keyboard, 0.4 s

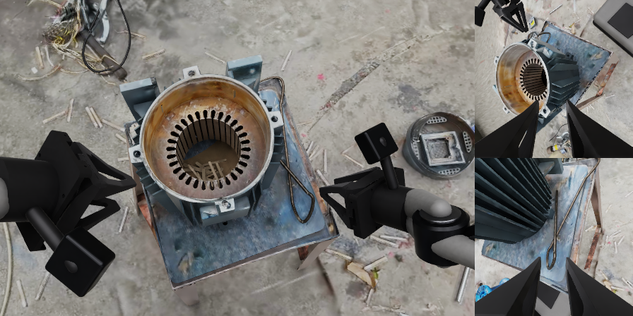R 161 615 130, -55 75 37, 80 35 49, 31. L -124 457 90, 57 81 14, -57 51 -65, 34. Camera 713, 2 96 28, 100 -2 0

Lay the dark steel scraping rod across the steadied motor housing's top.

R> a3 f2 w3 e1 j1 L> f2 w2 e1 l1
